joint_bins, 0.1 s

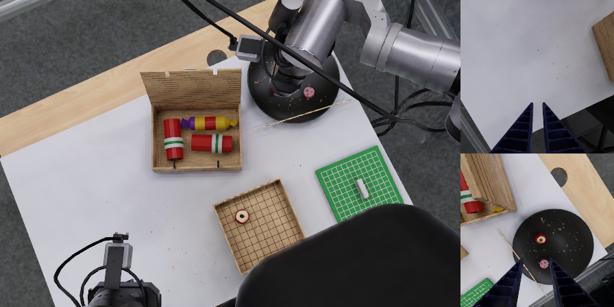R joints -51 -44 52 -76 -61 70 -102, 422 -202 134, 11 14 -98, 78 -63 0, 39. L joints -11 73 -62 -135 16 57 36, 174 226 131, 26 -15 -95, -44 -90 2, 16. Camera 171 29 1129, 15 -7 -99, -43 -90 0

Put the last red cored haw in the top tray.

130 140 131 150 130 116 118 98 128 128 128 128 128 128 128 39
